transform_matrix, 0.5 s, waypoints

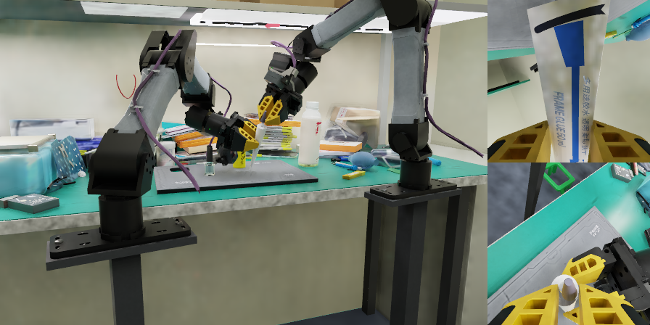R 257 -76 161, -14 76 -63, 77 48 41, 11. L 281 -64 101, -61 -72 -34, 64 -69 34, 24. Camera -582 382 238, 89 -42 -19, -43 -90 -1
right matrix: -0.617 0.774 -0.142 0.257 0.434 0.485 0.760 -0.076 0.657 0.407 -0.635 0.161; gripper: 0.011
left matrix: 0.478 0.635 -0.606 0.281 0.010 -0.694 -0.720 -0.064 -0.878 0.338 -0.339 0.101; gripper: 0.024

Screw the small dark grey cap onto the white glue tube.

right matrix: -0.614 0.776 -0.147 0.257 0.451 0.498 0.741 -0.077 0.648 0.388 -0.655 0.155; gripper: 0.007
left matrix: 0.472 0.642 -0.605 0.281 0.006 -0.688 -0.726 -0.064 -0.882 0.339 -0.328 0.103; gripper: 0.014
